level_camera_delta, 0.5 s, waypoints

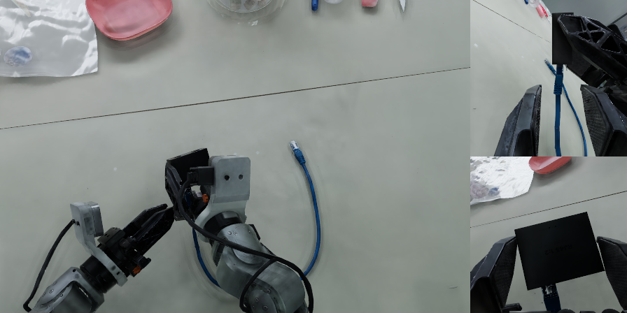R -60 649 288, -39 32 86, 88 40 24, 64. L -97 665 229, 67 8 74, 51 -77 -38, 31. Camera 746, 0 91 42, 100 0 0

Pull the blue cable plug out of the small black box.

R492493496502498502460 L505496501501501499499
